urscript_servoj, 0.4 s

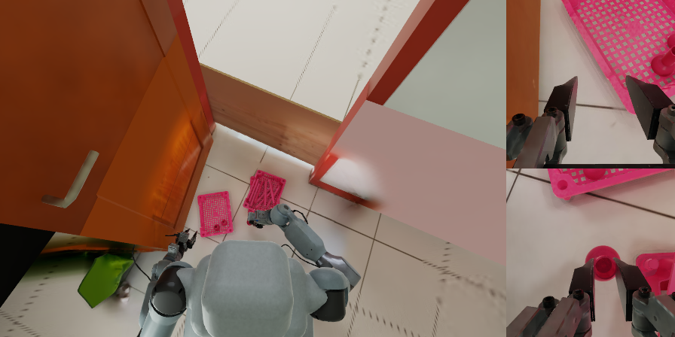R joints -57 64 -15 95 -25 -30 -56, 287 19 97, 1 48 -88, 100 -1 1, 18. L joints 115 -69 -44 -100 -12 4 21, 219 333 103, 69 -18 -71, -26 -97 0, 41. Camera 72 -5 1491, 36 2 -93, 5 -100 0
servoj([-0.9972, 1.1241, -0.2557, 1.6515, -0.4424, -0.5252, -0.9829]) # right
rq_move(210) # right
servoj([1.9985, -1.2049, -0.7676, -1.7517, -0.2024, 0.0739, 0.3601]) # left
rq_move(151) # left

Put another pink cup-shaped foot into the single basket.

servoj([-0.9465, 1.2750, -0.2815, 1.5584, -0.5045, -0.5771, -0.9813]) # right
rq_move(250) # right
rq_move(149) # left
